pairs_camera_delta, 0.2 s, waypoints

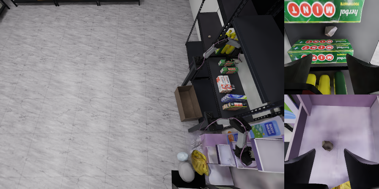R 1019 568 1290, 92 13 36, 2 93 -38, 66. L 1096 -419 1674, -1 66 75, -100 0 -2, 79. Camera 1487, 0 -40 -92

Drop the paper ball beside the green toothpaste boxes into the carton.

R: position x=+0 y=+0 z=+0 rotation rx=-0.2 ry=+0.0 rz=-0.1 grip=-1 | L: position x=+0 y=+0 z=+0 grip=-1
